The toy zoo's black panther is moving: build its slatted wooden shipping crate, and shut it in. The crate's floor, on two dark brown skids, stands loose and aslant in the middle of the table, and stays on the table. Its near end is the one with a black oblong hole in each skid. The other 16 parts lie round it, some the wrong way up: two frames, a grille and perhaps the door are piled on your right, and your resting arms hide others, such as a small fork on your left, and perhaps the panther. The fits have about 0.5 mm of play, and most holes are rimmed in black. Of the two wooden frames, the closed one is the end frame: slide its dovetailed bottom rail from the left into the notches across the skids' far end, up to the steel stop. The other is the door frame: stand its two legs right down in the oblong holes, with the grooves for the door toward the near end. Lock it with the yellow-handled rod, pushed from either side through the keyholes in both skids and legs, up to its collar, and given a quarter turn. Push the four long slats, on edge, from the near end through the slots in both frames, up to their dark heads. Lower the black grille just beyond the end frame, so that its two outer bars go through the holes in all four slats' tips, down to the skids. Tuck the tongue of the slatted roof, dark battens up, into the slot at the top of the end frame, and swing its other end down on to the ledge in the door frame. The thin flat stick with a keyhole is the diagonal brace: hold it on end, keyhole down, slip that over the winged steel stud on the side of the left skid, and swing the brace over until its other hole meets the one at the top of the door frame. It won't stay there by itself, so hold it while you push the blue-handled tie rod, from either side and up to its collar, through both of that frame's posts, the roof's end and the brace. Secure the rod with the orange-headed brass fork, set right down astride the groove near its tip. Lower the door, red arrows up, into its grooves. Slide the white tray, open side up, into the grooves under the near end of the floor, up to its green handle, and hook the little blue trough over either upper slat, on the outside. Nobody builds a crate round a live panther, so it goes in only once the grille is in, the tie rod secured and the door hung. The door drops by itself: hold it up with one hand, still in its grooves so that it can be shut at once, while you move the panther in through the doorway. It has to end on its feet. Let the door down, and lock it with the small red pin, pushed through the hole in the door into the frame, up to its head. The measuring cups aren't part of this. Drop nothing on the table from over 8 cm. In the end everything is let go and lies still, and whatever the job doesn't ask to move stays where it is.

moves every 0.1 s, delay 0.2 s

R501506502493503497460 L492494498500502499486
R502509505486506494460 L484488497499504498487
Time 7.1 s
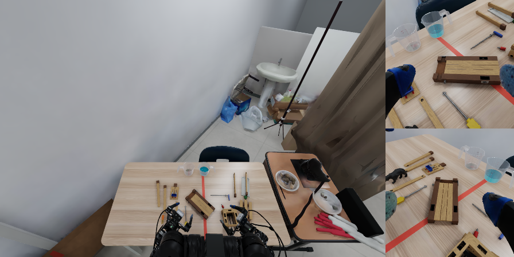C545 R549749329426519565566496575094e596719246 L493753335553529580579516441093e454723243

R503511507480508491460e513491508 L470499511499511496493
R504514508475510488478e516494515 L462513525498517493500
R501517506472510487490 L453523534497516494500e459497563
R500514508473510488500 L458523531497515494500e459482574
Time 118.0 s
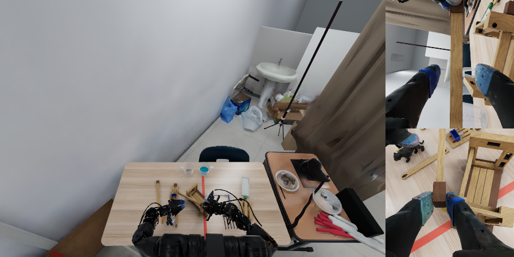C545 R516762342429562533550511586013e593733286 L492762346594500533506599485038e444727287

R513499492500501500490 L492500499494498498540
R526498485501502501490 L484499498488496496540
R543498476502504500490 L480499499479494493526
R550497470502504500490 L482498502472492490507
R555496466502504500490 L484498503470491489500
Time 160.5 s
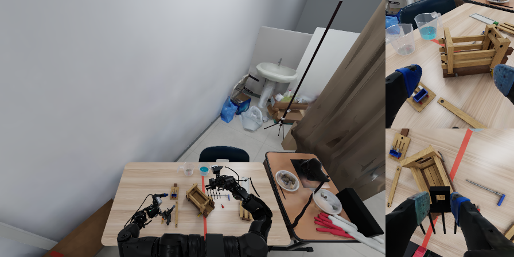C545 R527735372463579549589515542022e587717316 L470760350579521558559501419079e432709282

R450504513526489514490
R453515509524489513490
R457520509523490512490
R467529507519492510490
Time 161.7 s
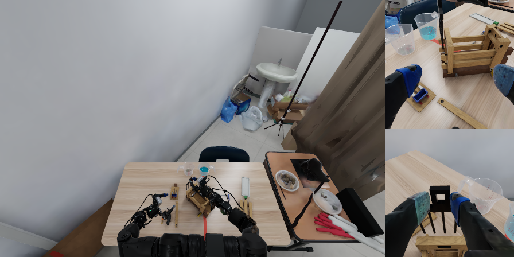C545 R499753380430520568570504571022e573733307 L470760350579521558559501419079e432709282

hold
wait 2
R500502498
R500505497
R501505498
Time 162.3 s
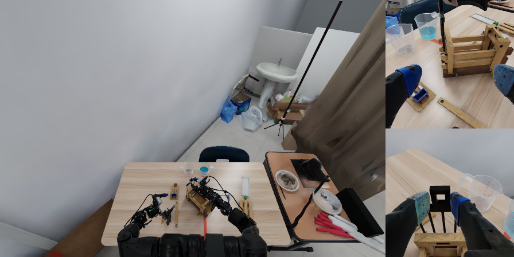C545 R499753380430520568570503571022e573734307 L470760350579521558559501419079e432709282

R501503499
hold
hold
hold
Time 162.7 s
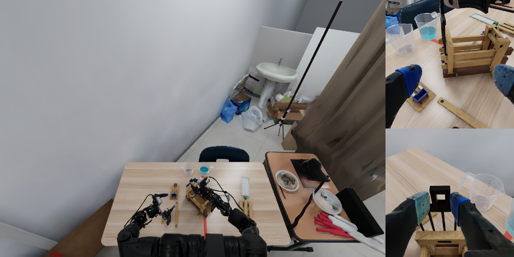C545 R499754379430520568570504571022e573734306 L470760350579521558559501419079e432709282

R501501500
R501502500
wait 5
R500502500
R500503500
R501504500
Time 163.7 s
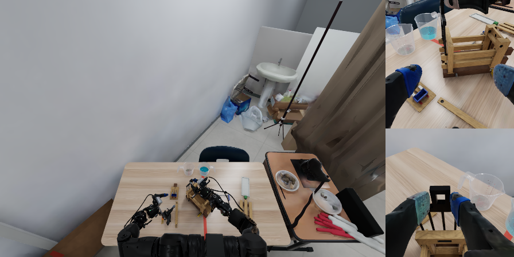C545 R499755379430520568570503571022e573734306 L470760350579521558559501419079e432709282

R500503500
R500503500
R500503500501500500490
R500504500
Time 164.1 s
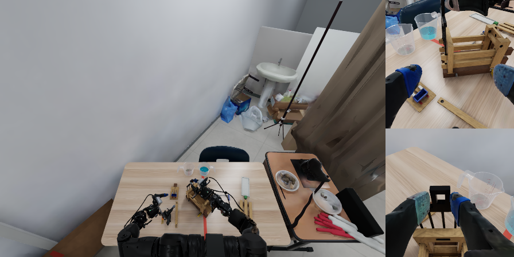C545 R500756379430520568570503571022e573734306 L470760350579521558559501419079e432709282

R500503500
hold
hold
hold
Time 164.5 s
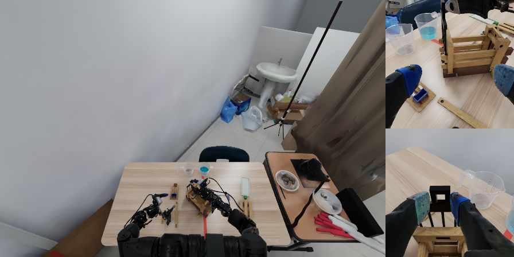C545 R500757379429519568570503572022e573734306 L470760350579521558559501419079e432709282

R500503501
R500506501
R500506501
R500506500
R500507500
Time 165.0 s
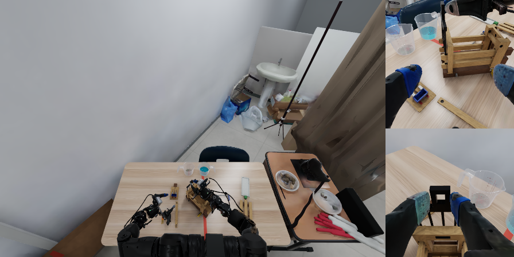C545 R500759379430519568570503571022e572734306 L470760350579521558559501419079e432709282

R500507500
R500507500
R500507500
R500506500
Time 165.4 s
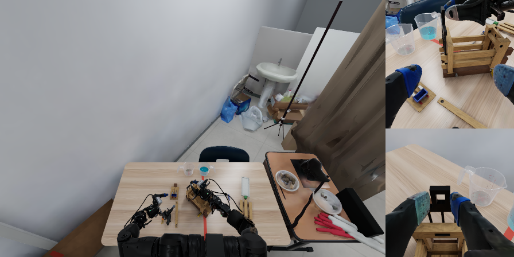C545 R500761379430519568570503571022e571735306 L470760350579521558559501419079e432709282

R500506501
R500507501
R500507500
R500506500
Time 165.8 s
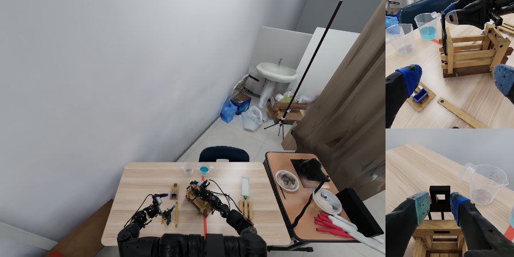C545 R500764379430519568570503571022e570735306 L470760350579521558559501419079e432709282

R500507500
R500507501
R500507501
R500507501
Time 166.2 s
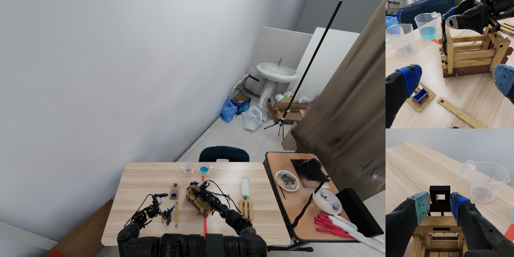C545 R500766379430519568570503571022e569735306 L470760350579521558559501419079e432709282

R500505501
R500505501
R500506501
R500506500
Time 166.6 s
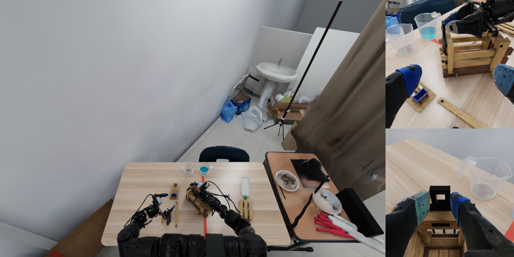C545 R500769379430519568570503571022e567735306 L470760350579521558559501419079e432709282

R500506500
R500506501
R500506501
R500504500
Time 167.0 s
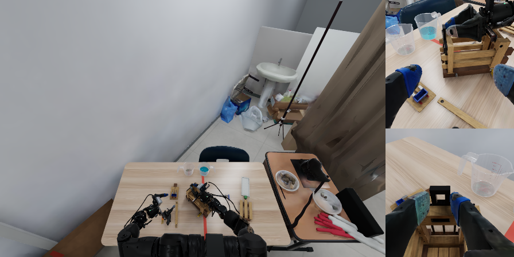C545 R500771379430518569570503571022e566736306 L470760350579521558559501419079e432709282

R500504500
R501503500
R501503500
R501503500
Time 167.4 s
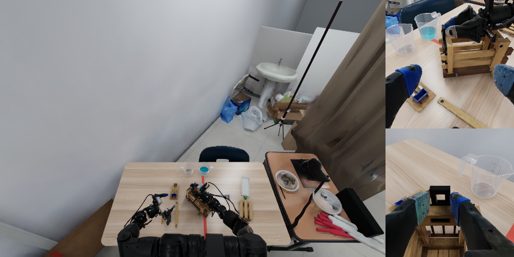C545 R500771379429517569570503571022e565735306 L470760350579521558559501419079e432709282

R500503500
R500503500
R501502500
R501502500
R500502500
hold
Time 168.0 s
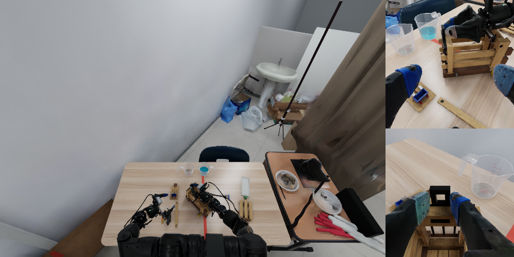C545 R500771379429518569570503571022e564735307 L470760350579521558559501419079e432709282

R500500500
hold
hold
hold
hold
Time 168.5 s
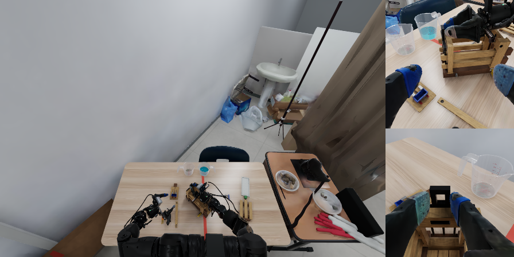C545 R499771380430518569570502571022e564735307 L470760350579521558559501419079e432709282

R499499499500500501514
R499500499500499501511
R499499500501499501509
R501497502
R500496502
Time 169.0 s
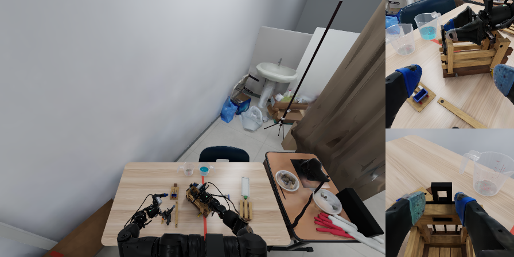C545 R500773379429520568570503572032e564735307 L470760350579521558559501419079e432709282

R500497501
R500497501
hold
R508495493
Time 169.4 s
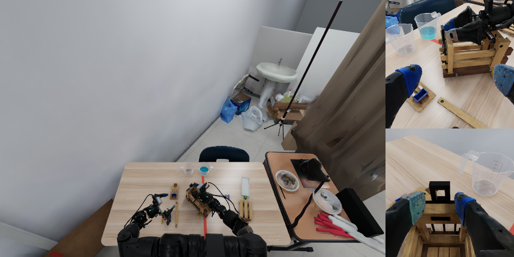C545 R500772379429519568570503572032e566736306 L470760350579521558559501419079e432709282

R514492487
R515494486
R514485485
R516475485
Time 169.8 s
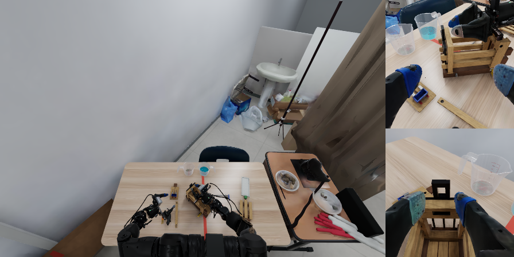C545 R503770375429519568569502572032e572736303 L470760350579521558559501419079e432709282

R511481491
R503492497
R501500499
hold
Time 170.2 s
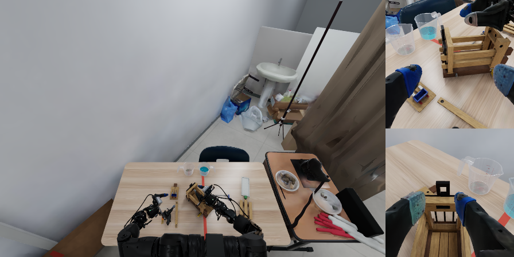C545 R507764372429518568569501572032e580736300 L470760350579521558559501419079e432709282

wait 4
R515501495499505500540
R529504490498510499540
R545509483497514498540
R553508480497517499527
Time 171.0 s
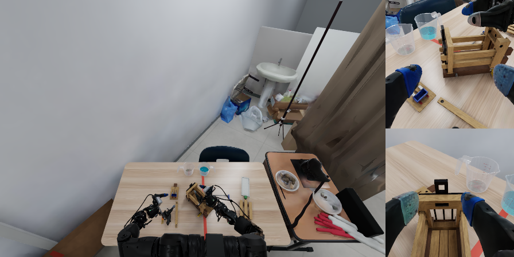C545 R513764370434519573575502567066e583735295 L470760350579521558559501419079e432709282

R559509477496518499515
R559508477497518499505
R559511477497518498500
R558514477496518498500e514490465
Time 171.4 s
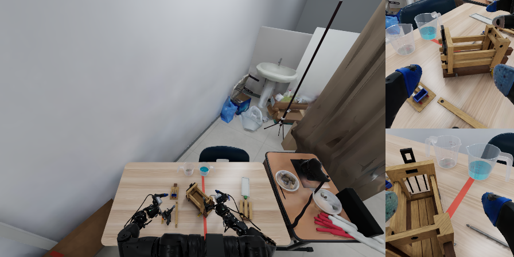C545 R536768362456524586589504545093e593733282 L470760350579521558559501419079e432709282

R558519477496518498500e508492467
R558522478497519498500
R557527478497518498500
R558531478496517498500
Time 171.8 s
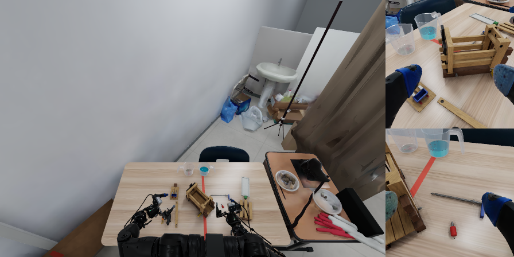C545 R558774353480529594598505520093e598730270 L470760350579521558559501419079e432709282

R558533479496517497500
R556532479497518497500
R550532482497516498500
R546532486496514499500
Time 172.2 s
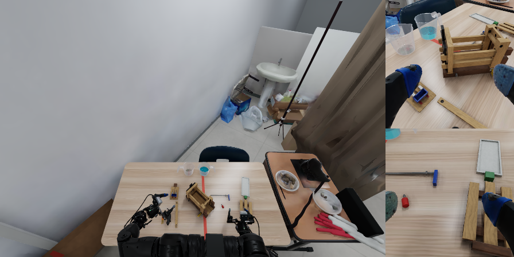C545 R582786345504533594600502495093e597730265 L470760350579521558559501419079e432709282

R531526499498509499500
R516519511500505499500
R505509511
R501502505
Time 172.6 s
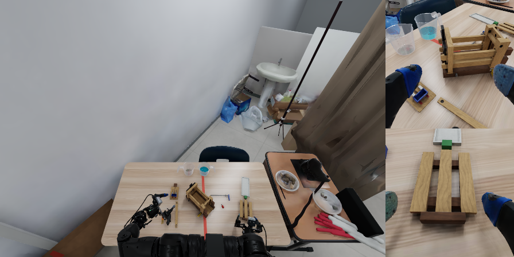C545 R595798342518537591598501480093e593733265 L470760350579521558559501419079e432709282

hold
R498500502
R498500502
R498499502
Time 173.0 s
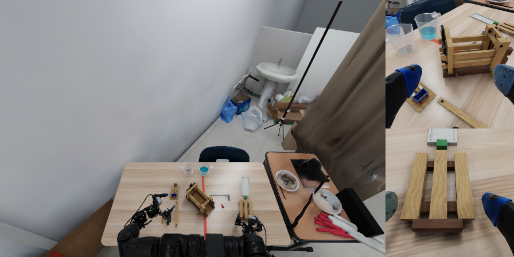C545 R596798343519537591598500479093e592734267 L470760350579521558559501419079e432709282

R498499501
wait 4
R500504505
R501507508
R502507509501500500500
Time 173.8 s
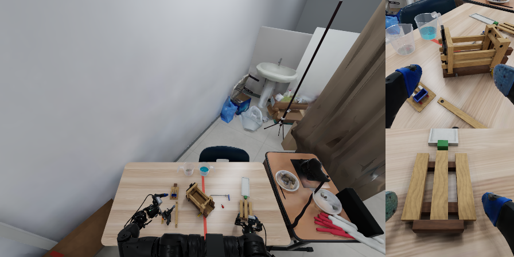C545 R595799344518536591598501480093e591735268 L470760350579521558559501419079e432709282

R502506506
R501505503
R501505502
R501505503
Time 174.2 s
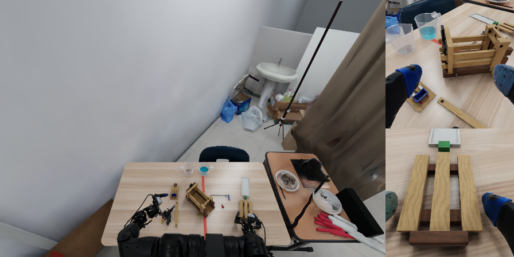C545 R596801347518535592598501480093e589737271 L470760350579521558559501419079e432709282

R502506505
R502506505
R501504503499500499460
R500502500499500499460
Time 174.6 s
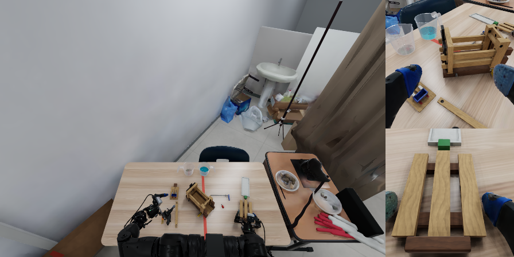C545 R596803349518535592598501480093e587738273 L470760350579521558559501419079e432709282

R500501499500500500460
R501501499500500500460
R501501499499500500460
hold
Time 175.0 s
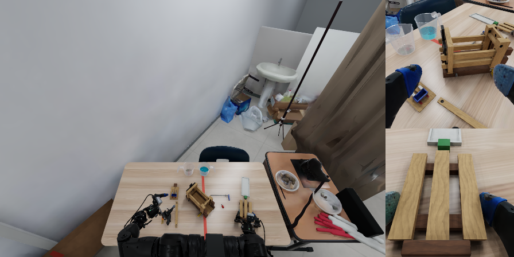C545 R596803349518535592598501481084e587738274 L470760350579521558559501419079e432709282

hold
hold
hold
R500488500 L514501498501498493460
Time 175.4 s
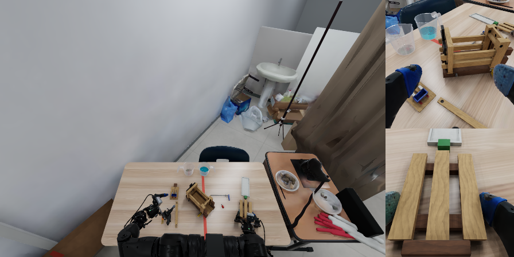C545 R596803349518535592598500481084e588738274 L470760350579521558559501419079e433710282

R498474500 L527503497502497486460
R485461500498497509490 L546506493502497477466
R472454502495495517490 L554508492503495473486
R460452503493492522490 L558510492503495472495
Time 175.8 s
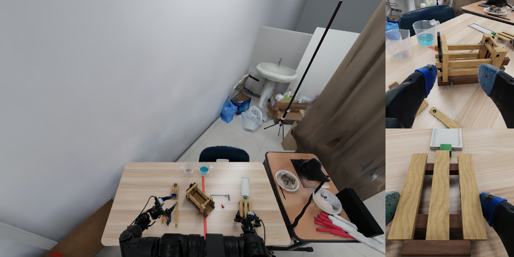C545 R594796348515540590598504482084e593733270 L479760349579505561562493422036e436717282

R454453504493491524490 L558509493503494472500
R452456503492491525490 L553505499503495476500
R452457502491491525490 L550503502502496480500
R451460502490490526490e501497495 L533498510501498490500
